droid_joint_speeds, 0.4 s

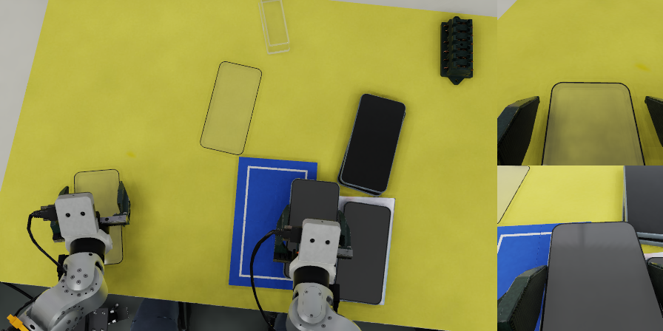R joints -2 -26 24 -46 50 44 -60, 263 -113 45, 87 -4 -49, -4 -100 0, 73. L joints 2 60 -23 -29 -65 9 46, 281 222 26, 86 14 -49, 16 -99 0, 79. Camera 144 -25 976, 20 1 -98, 7 -100 0

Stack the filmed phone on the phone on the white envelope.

[0.55, -0.41, -0.45, -0.08, 0.06, -0.35, 0.48, 0.25, 0.00, 0.00, 0.00, 0.00, 0.00, 0.00, 0.00, 0.00]
